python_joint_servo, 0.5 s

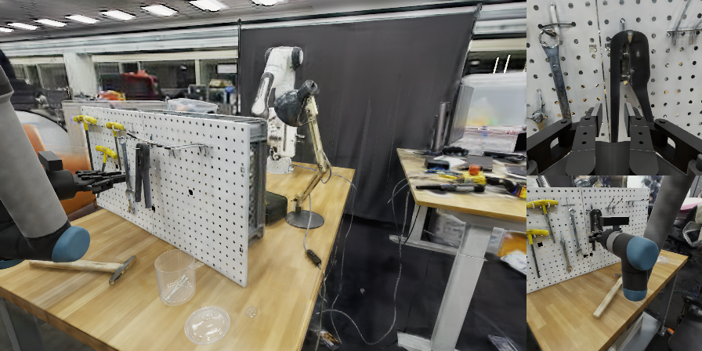R joints -156 -40 117 -252 -125 6, 574 247 234, 98 -19 -6, -20 -98 -7, 26. Camera 157 -445 468, 84 45 -30, 48 -88 2
arm.servo_j([-2.722, -0.705, 2.039, -4.401, -2.186, 0.113])
arm.gripper.move(0.026)

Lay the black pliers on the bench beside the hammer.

arm.servo_j([-2.758, -0.627, 1.972, -4.480, -2.139, 0.071])
